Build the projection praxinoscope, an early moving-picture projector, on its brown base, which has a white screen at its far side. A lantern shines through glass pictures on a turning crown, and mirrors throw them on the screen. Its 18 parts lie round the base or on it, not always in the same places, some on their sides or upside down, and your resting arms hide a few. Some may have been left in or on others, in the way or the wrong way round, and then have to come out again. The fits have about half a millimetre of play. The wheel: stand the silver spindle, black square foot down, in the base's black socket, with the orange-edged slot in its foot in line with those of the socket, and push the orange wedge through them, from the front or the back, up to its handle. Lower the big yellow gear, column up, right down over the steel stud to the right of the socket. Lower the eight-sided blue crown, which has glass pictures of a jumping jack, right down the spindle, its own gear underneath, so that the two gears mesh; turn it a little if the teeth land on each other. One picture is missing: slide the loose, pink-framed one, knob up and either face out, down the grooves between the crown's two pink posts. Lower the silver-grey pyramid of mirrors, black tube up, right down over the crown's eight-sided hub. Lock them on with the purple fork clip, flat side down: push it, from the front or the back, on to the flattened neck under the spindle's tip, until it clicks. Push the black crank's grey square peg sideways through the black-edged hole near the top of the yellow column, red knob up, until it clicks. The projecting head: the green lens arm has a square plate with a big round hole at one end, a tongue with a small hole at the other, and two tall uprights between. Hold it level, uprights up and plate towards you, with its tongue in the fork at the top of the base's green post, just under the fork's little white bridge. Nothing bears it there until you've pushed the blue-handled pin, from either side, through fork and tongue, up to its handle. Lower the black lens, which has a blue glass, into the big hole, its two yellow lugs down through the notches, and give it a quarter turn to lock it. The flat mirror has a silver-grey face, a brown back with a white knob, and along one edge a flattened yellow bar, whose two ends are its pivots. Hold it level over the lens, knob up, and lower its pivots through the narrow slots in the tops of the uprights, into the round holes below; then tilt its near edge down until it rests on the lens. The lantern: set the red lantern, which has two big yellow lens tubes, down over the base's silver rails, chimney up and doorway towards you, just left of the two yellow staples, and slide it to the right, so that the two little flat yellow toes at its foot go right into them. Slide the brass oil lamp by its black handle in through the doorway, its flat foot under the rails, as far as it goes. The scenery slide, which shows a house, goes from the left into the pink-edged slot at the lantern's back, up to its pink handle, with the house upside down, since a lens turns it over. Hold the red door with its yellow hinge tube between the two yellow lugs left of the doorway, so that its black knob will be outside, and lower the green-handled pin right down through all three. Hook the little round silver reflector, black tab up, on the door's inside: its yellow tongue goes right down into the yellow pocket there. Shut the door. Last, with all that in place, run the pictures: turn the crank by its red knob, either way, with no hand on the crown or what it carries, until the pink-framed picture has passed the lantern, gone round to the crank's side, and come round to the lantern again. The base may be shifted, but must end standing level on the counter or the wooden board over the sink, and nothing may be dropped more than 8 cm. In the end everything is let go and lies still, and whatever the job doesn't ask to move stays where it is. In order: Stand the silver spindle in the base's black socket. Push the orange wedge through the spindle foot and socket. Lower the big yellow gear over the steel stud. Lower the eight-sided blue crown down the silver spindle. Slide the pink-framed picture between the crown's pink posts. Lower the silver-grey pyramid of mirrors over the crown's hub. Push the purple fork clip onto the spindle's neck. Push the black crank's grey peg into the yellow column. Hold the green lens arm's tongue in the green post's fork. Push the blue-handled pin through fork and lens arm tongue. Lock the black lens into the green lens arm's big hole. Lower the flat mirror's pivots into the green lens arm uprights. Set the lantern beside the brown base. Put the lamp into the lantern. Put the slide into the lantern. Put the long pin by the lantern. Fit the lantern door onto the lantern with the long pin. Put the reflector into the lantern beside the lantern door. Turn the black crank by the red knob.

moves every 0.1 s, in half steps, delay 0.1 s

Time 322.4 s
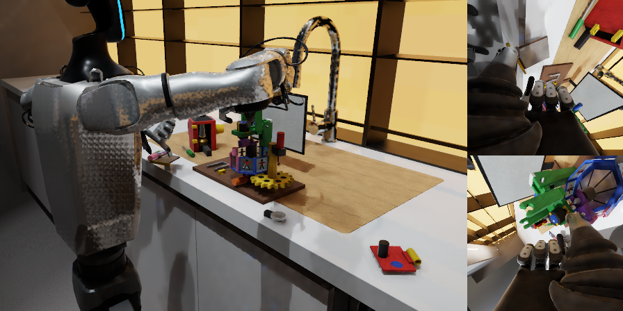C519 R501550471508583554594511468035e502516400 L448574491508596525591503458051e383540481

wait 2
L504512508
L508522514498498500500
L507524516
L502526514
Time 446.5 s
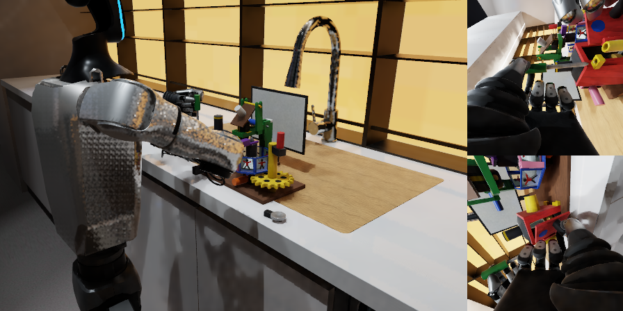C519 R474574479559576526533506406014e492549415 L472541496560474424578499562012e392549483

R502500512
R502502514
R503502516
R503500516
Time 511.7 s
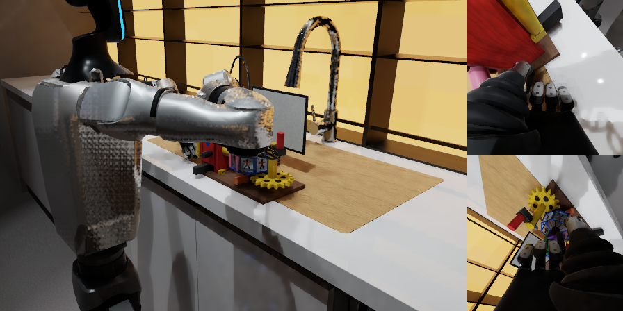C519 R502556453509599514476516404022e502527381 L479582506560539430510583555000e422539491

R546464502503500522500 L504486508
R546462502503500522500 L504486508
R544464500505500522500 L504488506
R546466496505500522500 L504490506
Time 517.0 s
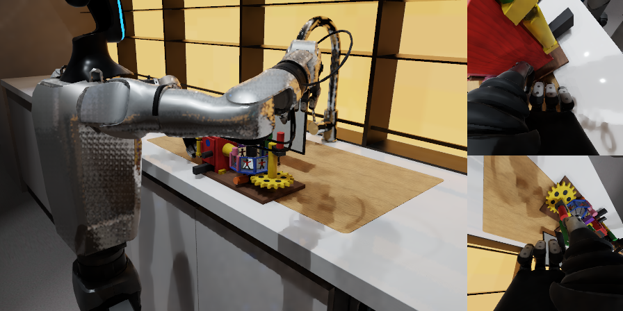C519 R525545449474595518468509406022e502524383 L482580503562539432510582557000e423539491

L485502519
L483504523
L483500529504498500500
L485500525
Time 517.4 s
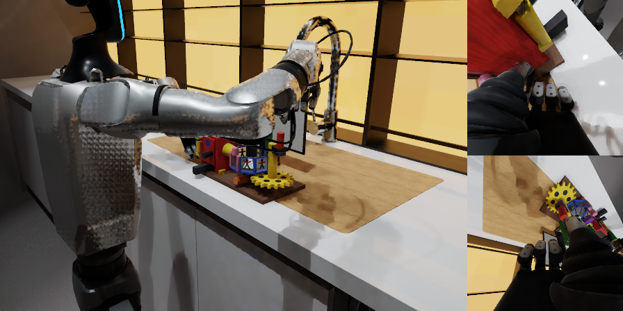C519 R525545449474595518468509406022e502524383 L481581504560536429512584553000e423539491

L489500520
L493500516504496502500
L493500516504496502500
L493500516504496502500
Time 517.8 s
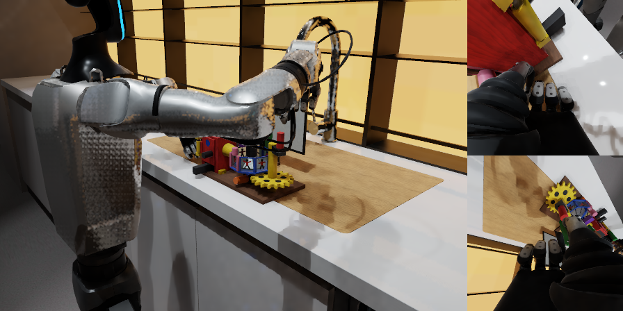C519 R525545449474595518468509406022e502524383 L480581505560536429513584553000e422539491

L494498514506496502500
L496498510
L498498506
L500498504
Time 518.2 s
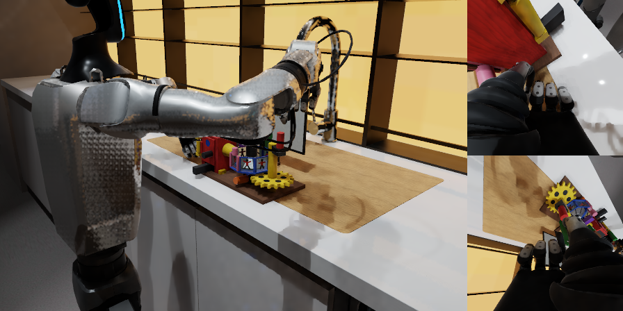C519 R525545449474595518468509406022e502524383 L479581506561537430511583554000e422538491

hold
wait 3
R496514502500498500500
R494526504
R496526502
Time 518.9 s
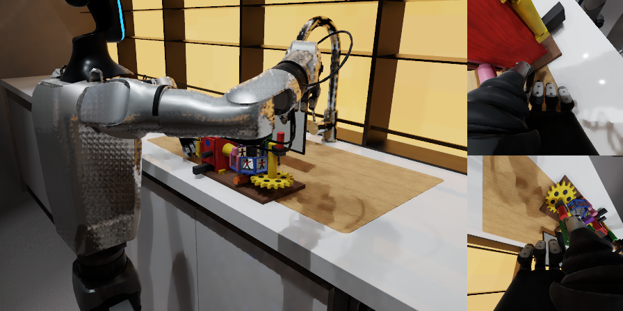C519 R524546450473594519468510406022e502524383 L479580506561538430511583555000e422538491

R496526502
R496528500
R496526500
R498522500
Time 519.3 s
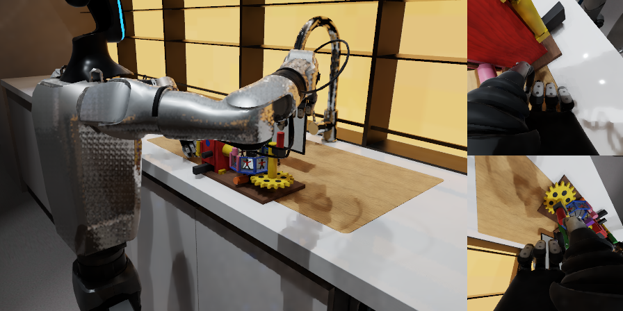C519 R523549451473595519469510405022e502525383 L479580506561538431511583555000e422538491

R500522498
R498522498
R498520498
R498518498
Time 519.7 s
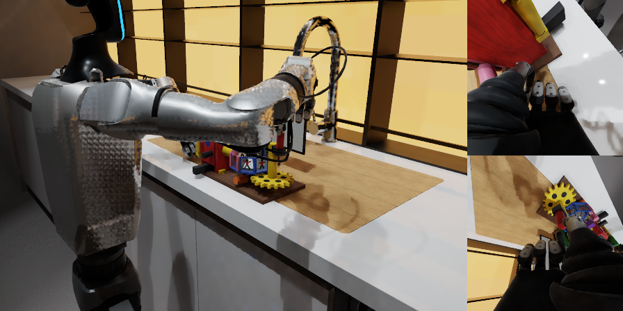C519 R522551451473595519469510405022e502526382 L479580506561538431511583555000e422538491

R500518498
R500516498
R502512498
R502510496
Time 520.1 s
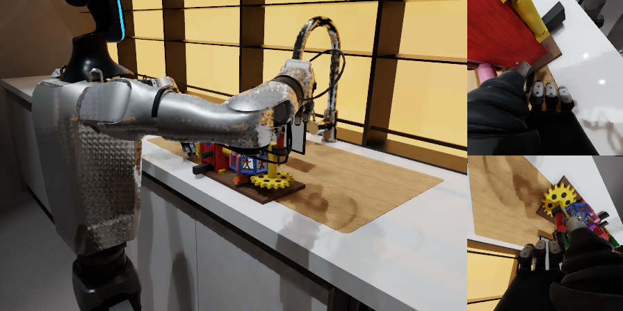C519 R522552451473595519469510405022e502527382 L479580506561538431511583555000e422538491

R500510496496500500475
R500510496496500500475
R502510496498500500489
R502508496498500500489
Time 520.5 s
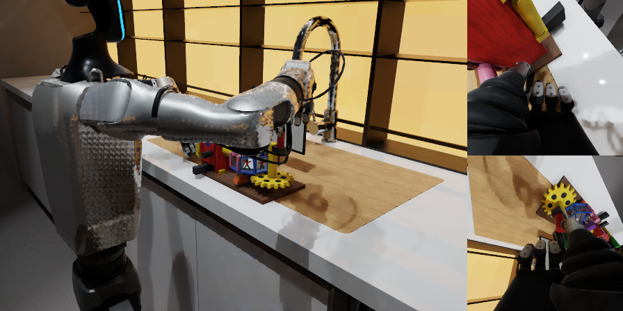C519 R522552451473595519469510405014e502527382 L479580506561538431511583555000e422538491

R502508496496500500489
R500508496
R500508496
R500506498
R500506498
R500506498
R498506498
R498506498
R500506498
R504504502
R508504504
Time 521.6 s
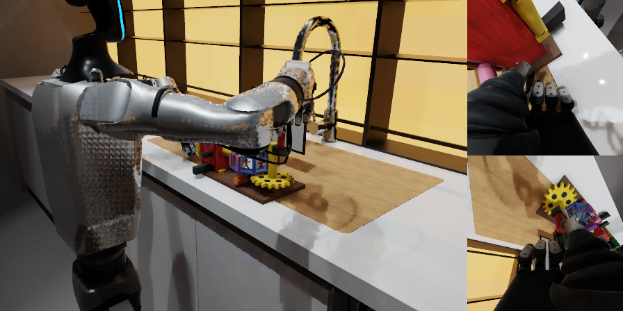C519 R522552451474595519469510405014e502527382 L479580506561538431511583555000e422538491

R510504506
R512504508
R510504508
R510504510
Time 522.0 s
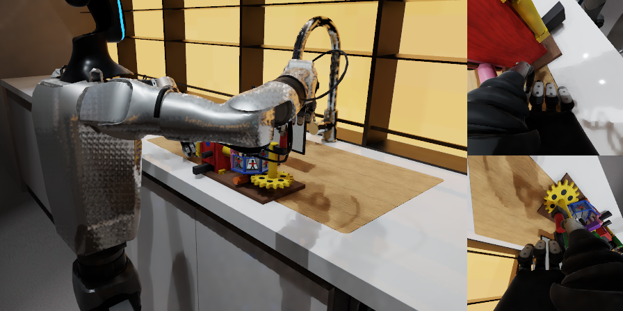C519 R524552453474595518469510405014e503527385 L479580506561538431511583555000e422538491

R506504510
R506504512
R504504512
R504504514
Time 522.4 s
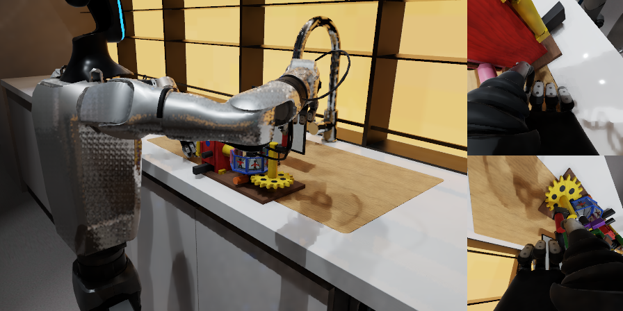C519 R525552455474595518469509405014e503527387 L479580506561538431511583555000e422538491

R502504512
R500504512
R498504512
R496504514
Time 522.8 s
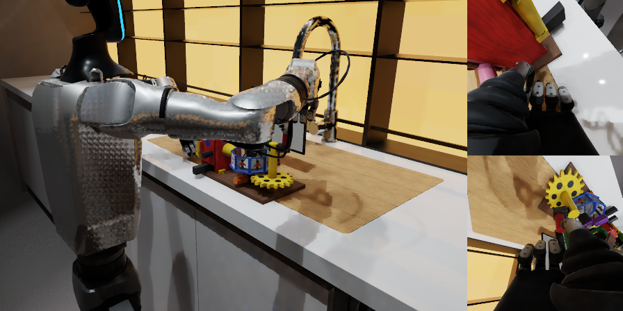C519 R526552457474595518469509405014e503527390 L479580506561538431511583555000e422538491

R494504514
R492504514
R492504514
R490504514
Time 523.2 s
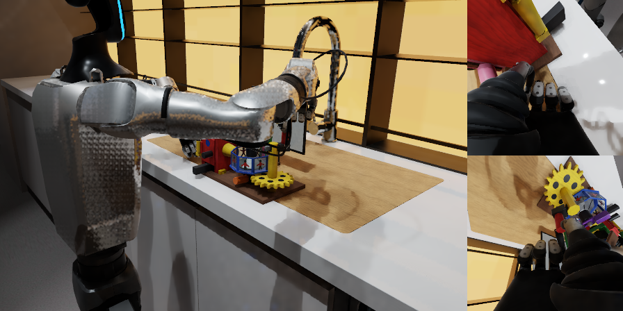C519 R525552459474595518469509405014e504527392 L479580506561538431511583555000e422538491

R486504512
R484504511
R482504511
R480504511
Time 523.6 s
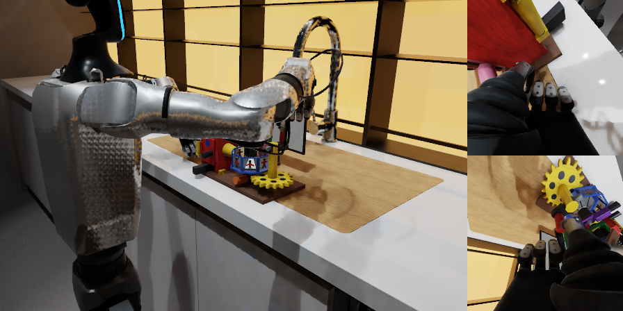C519 R524552461474595518467509406014e504527392 L479580506561538431511583555000e422538491

R478504511
R476504509
R476504507
R476504505
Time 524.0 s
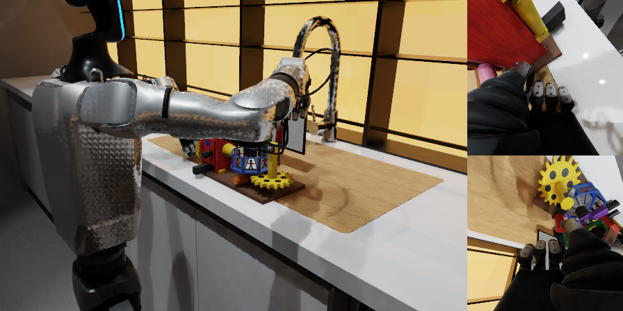C519 R522552462475595519468510406014e504528392 L479580506561538431511583555000e422538491

R480504501
R480504497
R482504495
R482504493
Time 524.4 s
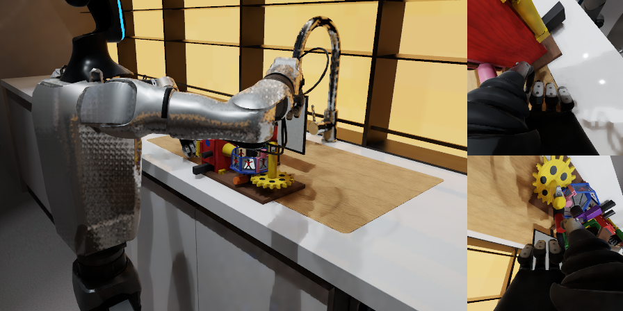C519 R519552463475595519469511406014e503528392 L479580506561538431511583555000e422538491

R482506491
R484506489
R486504486
R486504486
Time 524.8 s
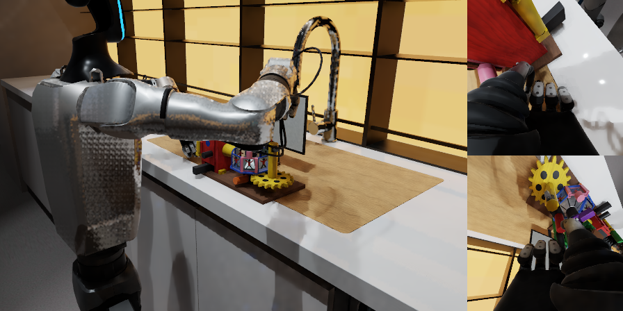C519 R516552463475595519470511405014e503528390 L479580506561538431511583555000e422538491

R487504484
R489504482
R491506480
R493504480
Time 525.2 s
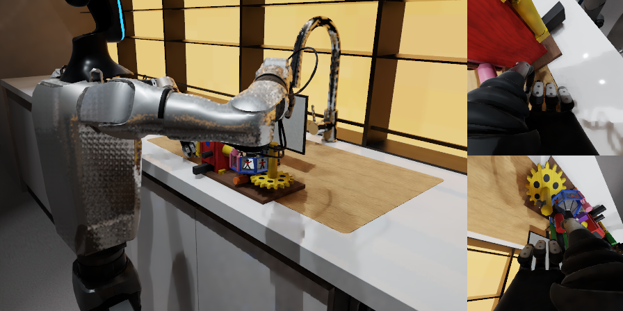C519 R514552461475595519471511405014e503528387 L479580506561538431511583555000e422538491

R495504480
R497504480
R501504480
R501504480
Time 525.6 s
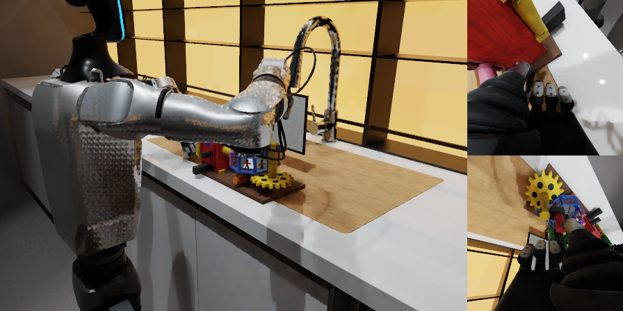C519 R513552458475595518471511405014e503528385 L479580506561538431511583555000e422538491

R503504480
R503504480
R505504480
R507504482
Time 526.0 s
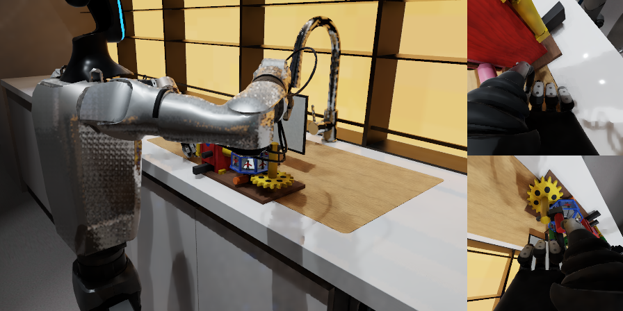C519 R513552456474595518471510405014e502527383 L479580506561538431511583555000e422538491

R508504486
R506504492
R504504494
R504504494
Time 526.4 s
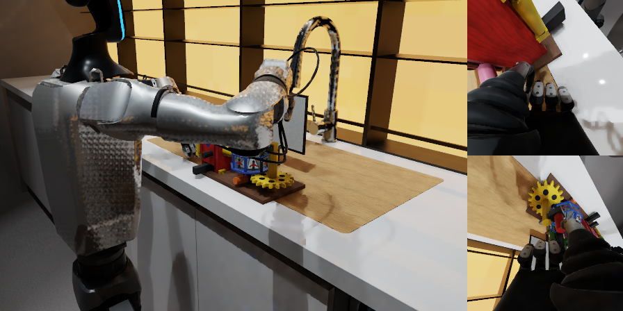C519 R513552454475595518471510405014e502527382 L479580506561538431511583555000e422538491

R504504494
R504504494
R504504494
R504504494
R502502496500502502516
R500498500500500500516
R502494498500500500509
R504484502
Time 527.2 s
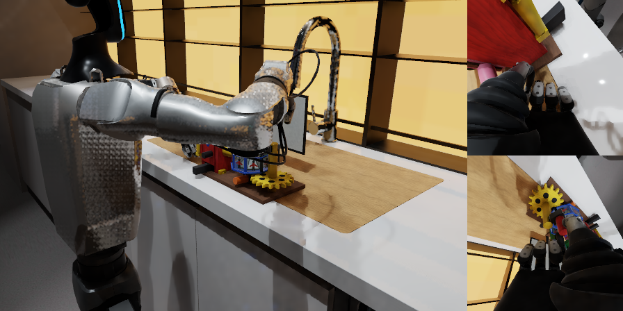C519 R513553454474595516471508405022e502527381 L479580506561538431511583555000e422538491

R506472502
R508462500
R510450500
R510444498
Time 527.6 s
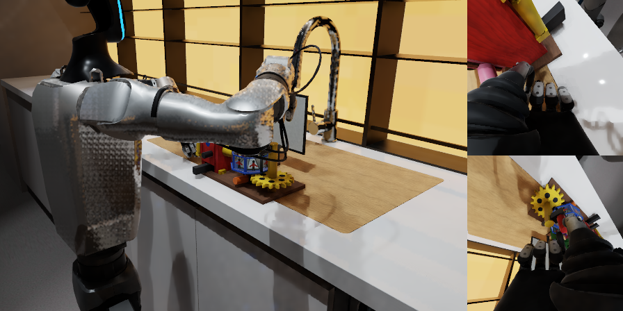C519 R514551453474595515471507405022e502526382 L479580506561538431511583555000e422538491

R508458500
R504474502
R500484504
R500484504
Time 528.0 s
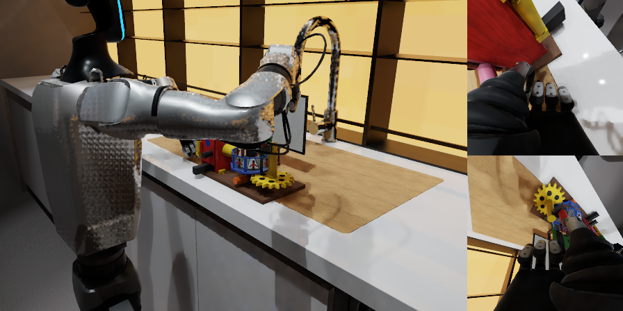C519 R515547452474595515471507405022e502525382 L479580506561538431511583555000e422538491

R498484504
R498484506
R500486504
R500490502
